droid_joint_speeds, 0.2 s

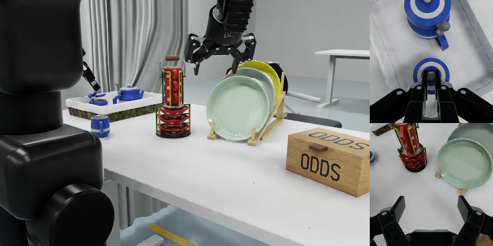R joints 72 -55 -14 107 79 -13 3, 355 -156 204, 41 50 -76, 77 -63 0, 86. L joints -40 42 -42 -37 -39 22 39, 435 430 101, 45 -21 -87, -43 -90 0, 12. Camera -315 -654 304, 73 64 -26, 66 -75 0

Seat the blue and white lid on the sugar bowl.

[0.00, 0.00, 0.00, 0.00, 0.00, 0.00, 0.00, 0.00, 0.00, -0.14, 0.04, 0.23, 0.02, -0.16, 0.00, 1.00]
